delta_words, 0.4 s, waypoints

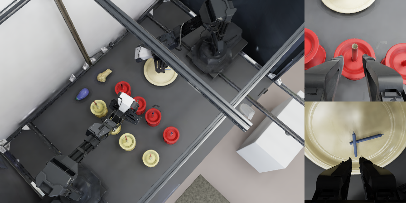R 57 1407 610, 18 98 -1, 6 0 100, 10. L -89 1328 383, 42 66 62, 83 0 -56, 26. Camera 1462, 0 96 29, 100 0 0

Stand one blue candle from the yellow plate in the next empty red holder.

R left 2 up 1 tipaway 0 close 1 L down 4 near 3 tipnear 1 open 1
